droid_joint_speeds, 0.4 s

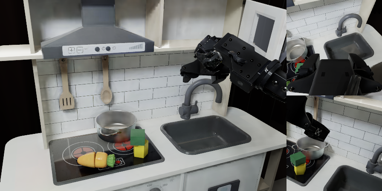R joints 22 -36 16 -39 71 46, 232 -10 233, 75 -34 -57, -42 -91 -1, 51. Camera -201 334 410, 83 -40 -38, -42 -91 3

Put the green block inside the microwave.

[0.35, 0.29, 0.21, -0.26, -0.10, 0.64, 0.00]
